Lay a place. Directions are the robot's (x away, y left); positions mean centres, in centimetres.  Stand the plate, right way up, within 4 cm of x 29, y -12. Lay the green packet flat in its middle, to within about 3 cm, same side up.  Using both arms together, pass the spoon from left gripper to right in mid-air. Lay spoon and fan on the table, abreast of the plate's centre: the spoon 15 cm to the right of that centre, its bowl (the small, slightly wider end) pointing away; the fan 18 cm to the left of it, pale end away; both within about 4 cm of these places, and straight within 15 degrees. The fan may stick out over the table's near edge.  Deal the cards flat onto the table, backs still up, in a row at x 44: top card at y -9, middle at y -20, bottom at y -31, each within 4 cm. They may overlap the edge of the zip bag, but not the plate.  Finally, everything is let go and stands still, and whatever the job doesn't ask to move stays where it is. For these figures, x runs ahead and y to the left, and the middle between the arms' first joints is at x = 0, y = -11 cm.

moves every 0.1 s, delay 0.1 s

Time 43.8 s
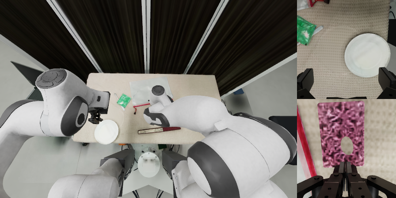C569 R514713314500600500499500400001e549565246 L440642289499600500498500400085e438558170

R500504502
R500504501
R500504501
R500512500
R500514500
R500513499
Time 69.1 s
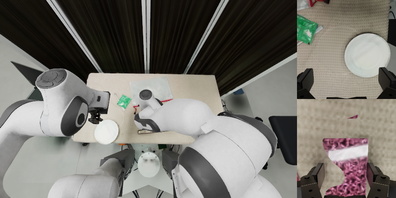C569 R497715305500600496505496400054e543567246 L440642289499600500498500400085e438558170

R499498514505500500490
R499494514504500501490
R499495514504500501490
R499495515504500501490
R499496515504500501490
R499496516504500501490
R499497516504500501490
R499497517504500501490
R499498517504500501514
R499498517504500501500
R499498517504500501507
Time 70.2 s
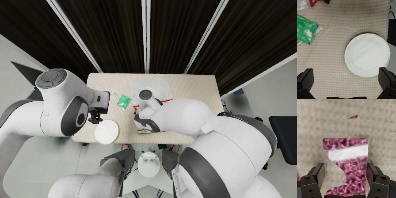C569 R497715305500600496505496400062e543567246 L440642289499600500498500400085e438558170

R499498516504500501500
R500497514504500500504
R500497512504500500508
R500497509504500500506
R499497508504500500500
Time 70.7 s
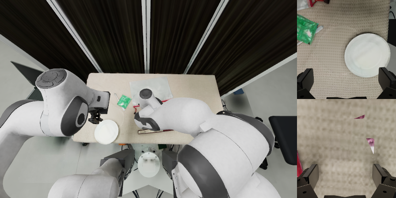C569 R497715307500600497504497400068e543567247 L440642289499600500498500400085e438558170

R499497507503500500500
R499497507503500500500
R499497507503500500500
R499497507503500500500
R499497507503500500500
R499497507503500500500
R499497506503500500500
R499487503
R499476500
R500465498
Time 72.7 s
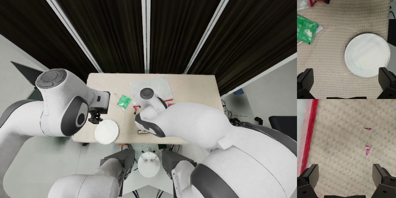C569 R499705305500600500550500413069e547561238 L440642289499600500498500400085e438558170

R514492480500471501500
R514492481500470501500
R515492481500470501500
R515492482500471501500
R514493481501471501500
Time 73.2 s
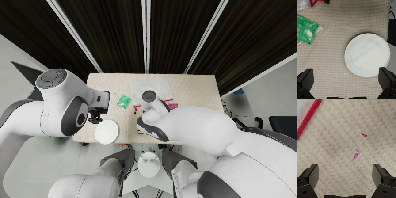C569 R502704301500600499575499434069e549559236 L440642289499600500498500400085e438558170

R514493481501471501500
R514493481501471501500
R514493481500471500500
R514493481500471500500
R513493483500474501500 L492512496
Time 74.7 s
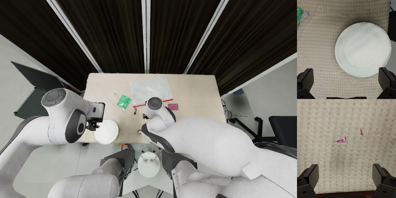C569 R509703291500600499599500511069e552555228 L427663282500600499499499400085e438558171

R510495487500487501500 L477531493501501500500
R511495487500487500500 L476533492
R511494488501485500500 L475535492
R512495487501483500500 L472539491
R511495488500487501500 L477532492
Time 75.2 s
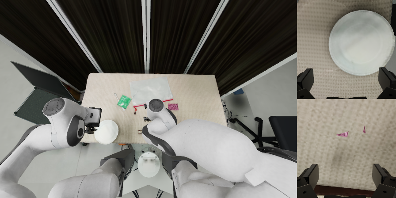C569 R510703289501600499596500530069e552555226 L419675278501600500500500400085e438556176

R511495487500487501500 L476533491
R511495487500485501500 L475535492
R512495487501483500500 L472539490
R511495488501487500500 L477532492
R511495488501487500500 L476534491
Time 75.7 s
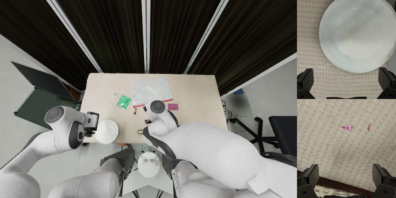C569 R511702287500600499589500545069e553554224 L412686275501600500500500400085e437553184

R511495488501485501500 L474536491
R512495487501483501500 L471540489500501501500
R511496488501487500500 L476533491
R512496488501486500500 L476535490
R511496488501485500500 L474537490
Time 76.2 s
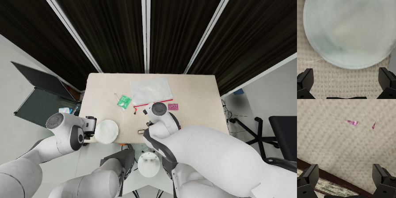C569 R513702285500600499579500561069e553553221 L404698271501600500501500400085e433551200

R512496487500484500500 L472539490
R511495488500487500500 L475534490
R511495486501483501500 L482524494
R512495484501479501500 L488514500
R513495482501475500500 L493506504
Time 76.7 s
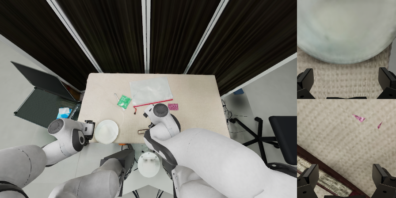C569 R515702283500600499565501576069e553553219 L398708267501600499500499400085e428551213

R514495481501473500500 L495502506
R514495481501472500500 L496501505
R515495482501471500500 L497501504
R515495482501471500505 L497502503
R515495482501472501505 L497502503
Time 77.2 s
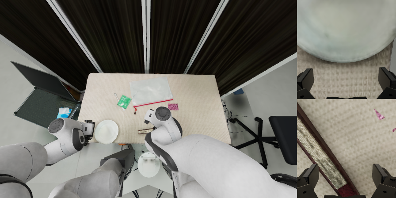C569 R517702279500600498538501593070e553552215 L397708268500600499500499400085e428552215

R513495486501480501500 L497502503
R513495487502482501500 L497502503
R512495487502482501500 L497502503
R512496487501482501500 L497502503
R512496486501482501500 L498501502
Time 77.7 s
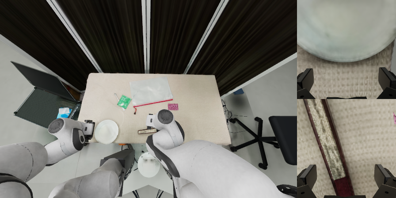C569 R520701276500600499512501599074e554551211 L397708268500600500499500400085e428552215

R512496486501481501500 L498501501
R512496486501482501500
R510496489501487500500
R509496491501492500500
R507496493501496501500
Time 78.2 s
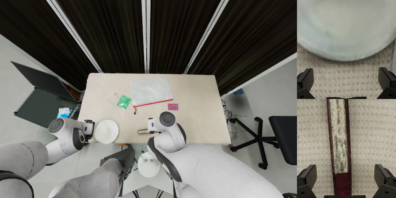C569 R521701273500600499491501600074e555551209 L397709268500600500499500400085e428552216

R507497493
R507497493
R507498493
R507498494
R506498494
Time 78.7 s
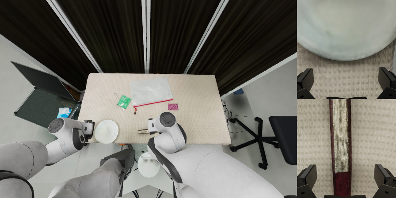C569 R522701273500600499489501599074e555551208 L397709268500600500499500400085e427552217

R506497494
R506497494
R506497494
R506498494
R506498494
R506498494
R505498495
R504498496
R504498496
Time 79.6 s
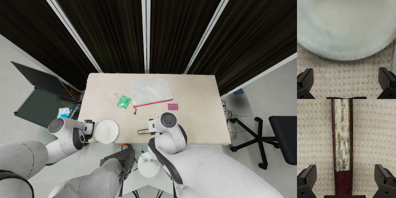C569 R522701272500600499489501599074e555551207 L397709268500600500499500400085e427552217

R503498496
R504498496
R504499496
R504499496
R504499496
R504499496
R504499496
R503499497
R502498498
hold
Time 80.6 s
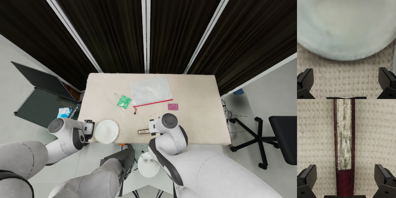C569 R523701272500600499489501599074e556551206 L397709268500600500499500400085e427552217

hold
hold
hold
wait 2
R498512499
R496523498
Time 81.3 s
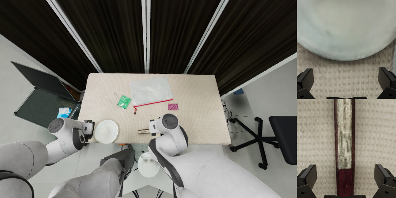C569 R523700272499600500489500599074e555551207 L397709268500600500499500400085e427552217

R495530498
R494535497
R494535499
R495534501
R495526503498502500464
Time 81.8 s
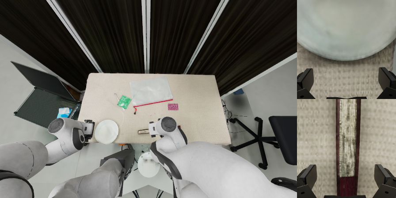C569 R523709270500600501487499599074e554552216 L397709268500600500499500400085e427552217

R495518505498502500464
R495512506499502500460
R495508507499502500460
R495506506499502500461
R495505505499502500470
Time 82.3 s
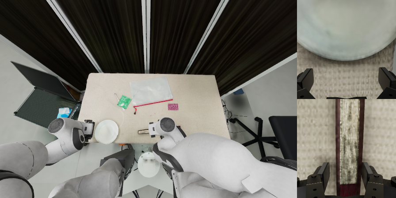C569 R523712270500600500487500599033e553554223 L397709268500600500499500400085e427552217

R495505504499502500480
R495506504499502500481
R495505504499502500481
R495505504
R495499504
R496492504
R496478503
R497464503
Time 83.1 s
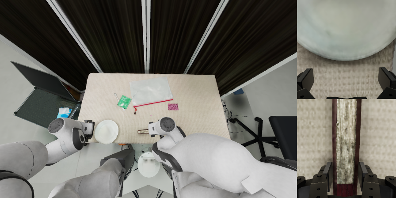C569 R522711270499600500489500599032e553553219 L397709268500600500499500400085e427552217

R499453502
R499446502
R499458500
R499473499
R500487497
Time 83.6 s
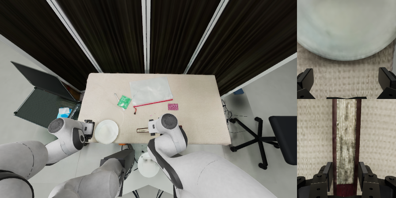C569 R521697272499600501489499599032e556551203 L397709268500600500499500400085e427552217

R502496496
R501500496
R501500496
R500500497
R500500497
R500499498
R500499498
R500499498
R500499498
R500499498
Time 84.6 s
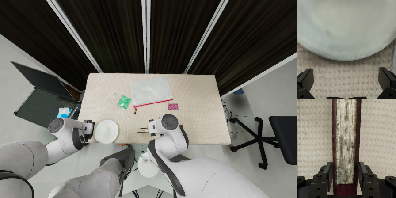C569 R522696271500600501489499599032e557551199 L397709268500600500499500400085e427552217

hold
R499498500
R498498501
R498499502
R498499502
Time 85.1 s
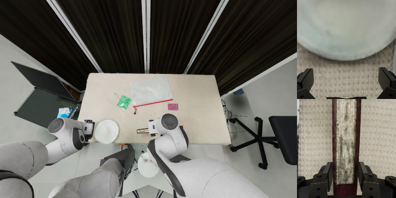C569 R522696270500600500489500599032e557551198 L397709268500600500499500400085e427552217

R498499502
R498500501
R499500501
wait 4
R501499503500508500490 L501508501
R503499505500516500490 L501517501
R506499507500523500490 L502522501
R507499508500527500490 L503525499
R508499508500528499490 L508519499
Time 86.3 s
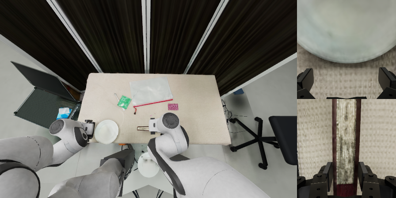C569 R523696272499600499506501600032e557551198 L397712268501600502501502400085e428553223

R507499507500529499490 L512513501
R507499507500529499490 L520507505
R507499507500530499490 L528502508499500500500
R507499507500529499490 L538500512498500499500
R507499507500529499490 L547500512
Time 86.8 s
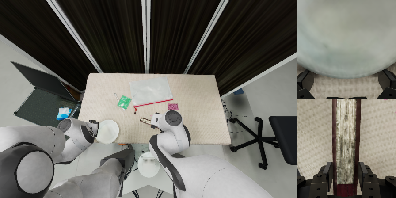C569 R526695274499600499536501593032e556551199 L402715269500600500499500400085e429554230

R505499505500522499490 L540500508
R505499505500521499490 L541499506
R505499505500522500490 L544498507498498499500
R504499505500519500490 L539498506
R505499506500521499490 L545497507
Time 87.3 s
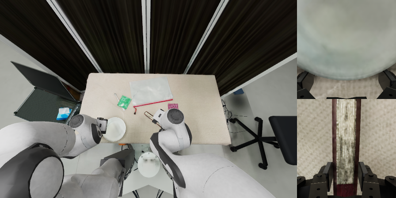C569 R528695276499600499561501579032e555551199 L416716274500600498499498400085e434554231

R506499506500523499490 L548497507
R505499505500520499490 L542497505
R505499505500520499490 L545497504500500499500
R505499506500522499490 L547497504
R504500505500519499490 L541497503
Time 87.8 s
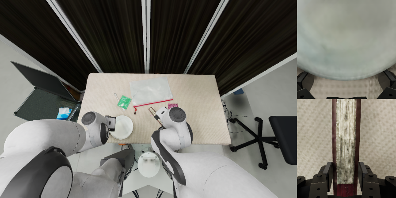C569 R530695277499600499578501562032e555551199 L430716277500600498498498400085e439554231

R505499505500521499490 L544497502501499500500
R505500506500523499490 L547497500
R505500505500520499490 L540497500
R505500506500520500490 L544497497
R505500506500522500490 L546497495
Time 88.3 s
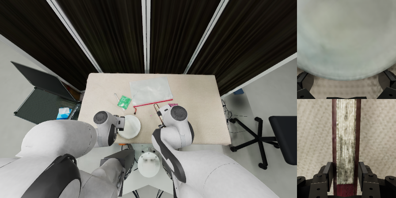C569 R532694279500600499590501543032e554551199 L444716278500600499498499400085e443554231

R504500505500519500490 L539497495
R505500505500521499490 L543497493
R505500506500523499490 L545497492
R504500505500520499490 L538497494
R505500506500521499490 L542497493
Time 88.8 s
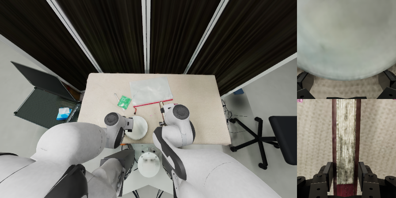C569 R534694281499600500598501520032e554551200 L458716275500600499498499400085e447555230

R505500506500523499490 L545497493
R504500505500519500490 L537498493
R503500504500513500490 L540498492
R501501503500508500490 L541499492
R500501502500505499490 L541500492
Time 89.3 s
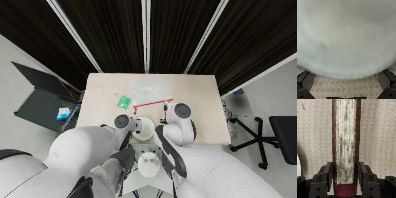C569 R536694282499600500600501502032e553551200 L471715274501600500499500400085e451555228

R500501502500504499490 L541500492499499500500
R500501502500503499490 L536501493
L531502494
L519495496
L509489496498499502500
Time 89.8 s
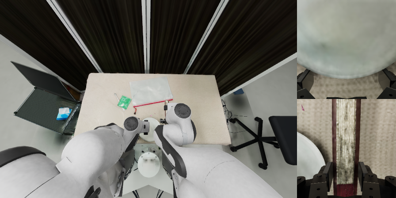C569 R536694282499600500600501502032e553551200 L483715273502600502498502400085e454555227

L501480496
L496473497
L495469497
Re495501501 L494470496
Re495501501 L493473494
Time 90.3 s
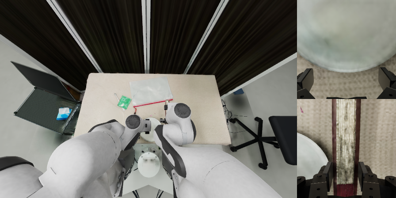C569 R536693282500600500600500499032e553551200 L484710273501600501498501400085e450553223

L491478492
L490482492
L490484493
L490485494e475497479
R498500499 L490485495e476497480
